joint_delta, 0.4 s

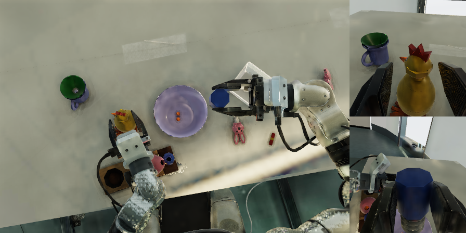R joints -52 -77 40 2 77 -9 62, 291 -88 243, 15 99 -4, 98 -15 16, 33. L joints -12 12 -30 -35 -20 35 60, 313 105 105, 95 24 -19, 25 -97 -2, 47. Camera 146 16 822, 21 -3 -98, -16 -99 0

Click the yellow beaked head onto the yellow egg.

R500500500500500500500467 L521489449350493630571501
